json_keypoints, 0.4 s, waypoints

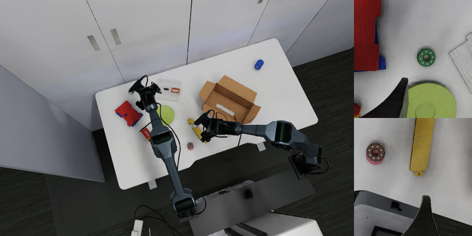R 276 65 175, 12 -4 -99, 43 -90 9, 55. L 570 305 132, 27 -2 -96, 50 -85 16, 96. Camera 48 321 1455, 26 -9 -96, -32 -95 0
{"right": {"points": [262.1, 70.3, 293.7, 259.9, 99.3, 171.3, 292.0, 31.4, 177.9]}, "left": {"points": [537.0, 308.4, 247.8, 598.8, 256.2, 141.9, 540.6, 354.6, 122.9]}}

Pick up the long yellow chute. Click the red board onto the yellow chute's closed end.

{"right": {"points": [293.6, 86.6, 192.0, 283.9, 123.0, 71.9, 304.9, 49.6, 72.2]}, "left": {"points": [526.2, 398.7, 208.2, 582.2, 356.0, 94.9, 530.9, 460.7, 90.2]}}
